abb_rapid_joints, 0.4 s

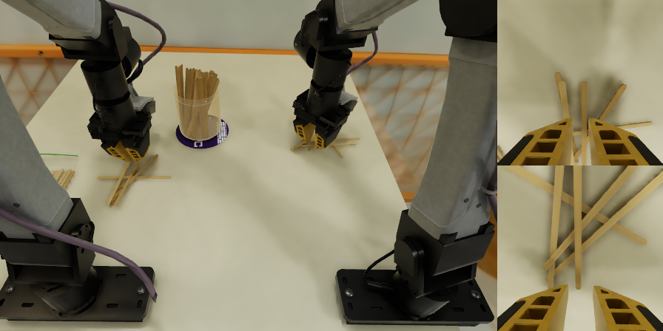R joints 16 107 68 -51 0 59, 310 -138 35, -1 0 -100, -67 -74 1, 20. L joints -2 96 52 -48 1 4, 261 223 31, -2 0 -100, -9 -100 0, 12. Camera -165 7 454, 69 -2 -72, 0 -100 3
T_ROB_R: MoveAbsJ [16.4,107.2,67.6,-51.1,0.3,58.9], vmax, fine, tool0;
T_ROB_R: g_MoveTo 20.0;
T_ROB_L: MoveAbsJ [-1.7,95.6,52.4,-48.2,0.8,3.9], vmax, fine, tool0;
T_ROB_L: g_MoveTo 11.9;

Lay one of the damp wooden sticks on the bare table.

T_ROB_R: MoveAbsJ [16.5,108.9,65.4,-47.5,0.4,58.8], vmax, fine, tool0;
T_ROB_R: g_MoveTo 20.4;
T_ROB_L: MoveAbsJ [-1.7,96.0,48.8,-44.2,0.9,3.6], vmax, fine, tool0;
